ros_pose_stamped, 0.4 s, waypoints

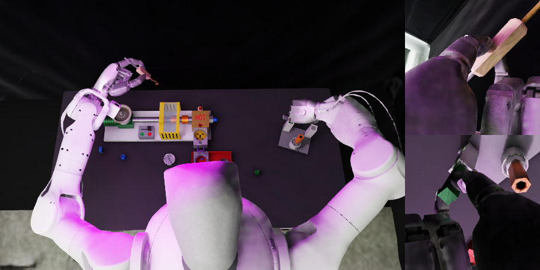R 507 -355 129, 40 -9 -91, -36 -93 -7, 12, tips -45 -84 196, -44 -103 196, -28 -77 98, -6 -78 91, 12 -85 82. L 568 187 377, 14 -98 -12, 99 14 1, 12, tips -43 87 192, -44 108 193, -26 79 99, -6 81 93, 13 87 83. Camera 22 17 1262, 35 -1 -94, -3 -100 0
right_pose: {position: {x: 0.5068, y: -0.3548, z: 0.1290}, orientation: {x: 0.960, y: -0.184, z: 0.209, w: 0.005}}
right_gripper: {position: 0.0118}
right_thumb: {thumb_x: -0.0446, thumb_y: -0.0839, thumb_z: 0.1964}
right_index: {index_x: -0.0440, index_y: -0.1035, index_z: 0.1962}
right_middle: {middle_x: -0.0280, middle_y: -0.0772, middle_z: 0.0979}
right_ring: {ring_x: -0.0064, ring_y: -0.0776, ring_z: 0.0915}
right_little: {little_x: 0.0124, little_y: -0.0845, little_z: 0.0818}
left_pose: {position: {x: 0.5683, y: 0.1875, z: 0.3765}, orientation: {x: 0.495, y: 0.563, z: -0.430, w: 0.503}}
left_gripper: {position: 0.0119}
left_thumb: {thumb_x: -0.0426, thumb_y: 0.0868, thumb_z: 0.1921}
left_index: {index_x: -0.0439, index_y: 0.1079, index_z: 0.1932}
left_middle: {middle_x: -0.0263, middle_y: 0.0792, middle_z: 0.0988}
left_ring: {ring_x: -0.0061, ring_y: 0.0815, ring_z: 0.0932}
left_little: {little_x: 0.0128, little_y: 0.0865, little_z: 0.0830}

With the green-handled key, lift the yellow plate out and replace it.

right_pose: {position: {x: 0.5071, y: -0.3554, z: 0.1219}, orientation: {x: 0.961, y: -0.184, z: 0.208, w: 0.005}}
right_gripper: {position: 0.0000}
right_thumb: {thumb_x: -0.0448, thumb_y: -0.0834, thumb_z: 0.1966}
right_index: {index_x: -0.0439, index_y: -0.1032, index_z: 0.1961}
right_little: {little_x: 0.0124, little_y: -0.0846, little_z: 0.0817}
left_pose: {position: {x: 0.5682, y: 0.1874, z: 0.3764}, orientation: {x: 0.495, y: 0.563, z: -0.430, w: 0.503}}
left_gripper: {position: 0.0000}
left_thumb: {thumb_x: -0.0427, thumb_y: 0.0867, thumb_z: 0.1921}
left_index: {index_x: -0.0436, index_y: 0.1070, index_z: 0.1928}
left_middle: {middle_x: -0.0262, middle_y: 0.0791, middle_z: 0.0990}
left_ring: {ring_x: -0.0060, ring_y: 0.0814, ring_z: 0.0933}
